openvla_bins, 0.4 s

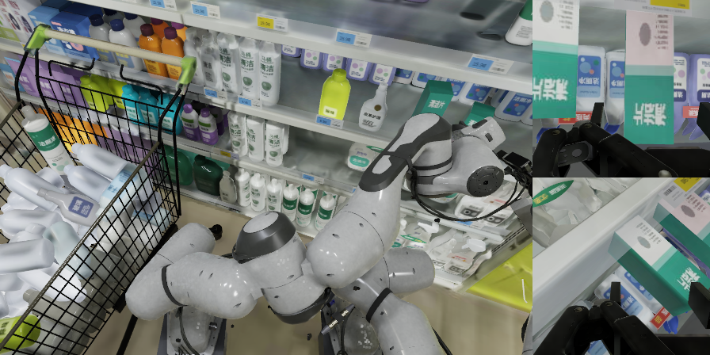R 652 -43 925, -19 -50 84, -69 -54 -48, 66. L 494 -155 950, 20 -48 86, -98 -16 14, 89. Camera 1141, 0 -60 -80

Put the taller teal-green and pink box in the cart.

128 128 128 128 128 128 191 128 128 128 128 128 128 254
